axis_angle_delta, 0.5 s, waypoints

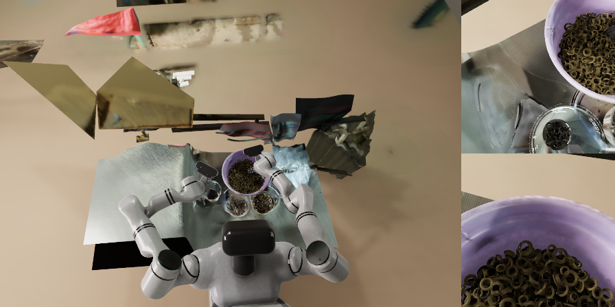R 466 -114 59, 26 6 -96, 24 -97 0, 26. L 344 126 161, 22 -14 -97, -55 -83 -1, 0. Camera 12 29 1360, 40 -1 -92, -6 -100 -1

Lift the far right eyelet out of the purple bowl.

right position: -0.1 0.2 -0.2; rotation: 0.92 -0.29 0.25 0.3; gripper: 0.0
left position: 0.0 0.0 0.0; rotation: -0.76 -0.01 -0.65 0.1
